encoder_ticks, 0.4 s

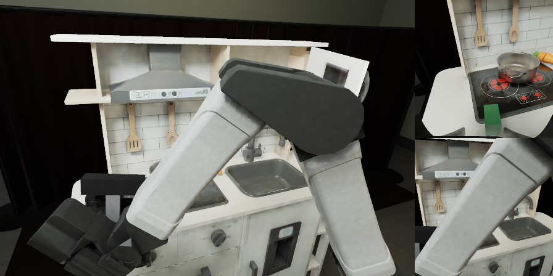R joints 68 118 62 8 75 52, 295 325 52, 96 -19 -19, -21 -97 -8, 54. Camera -146 322 424, 86 -34 -39, -35 -94 4
2826,3395,2753,2138,2899,2641,54

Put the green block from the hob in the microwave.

2785,3427,2724,2257,2863,2509,53
